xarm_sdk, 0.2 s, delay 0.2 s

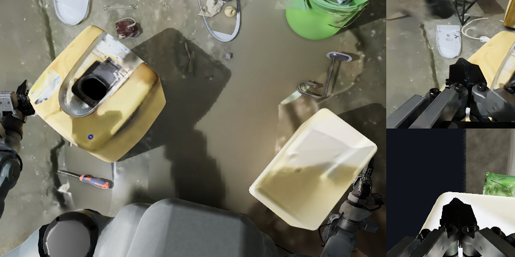R 383 -515 253, 92 -4 40, 40 -2 -92, 0. L 337 568 433, 88 24 -42, 26 -97 0, 0. Camera 104 17 1443, 20 5 -98, 23 -97 0
right.set_servo_cartesian([382.5, -514.6, 253.3, -66.7, 0.0, -92.5])
right.set_gripper_position(0)
left.set_servo_cartesian([336.8, 568.4, 433.4, 179.7, -65.3, 15.5])
left.set_gripper_position(0)

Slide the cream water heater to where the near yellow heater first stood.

right.set_servo_cartesian([389.4, -510.2, 247.6, -67.7, -0.1, -93.2])
left.set_servo_cartesian([336.7, 568.2, 433.4, 179.6, -65.2, 15.6])
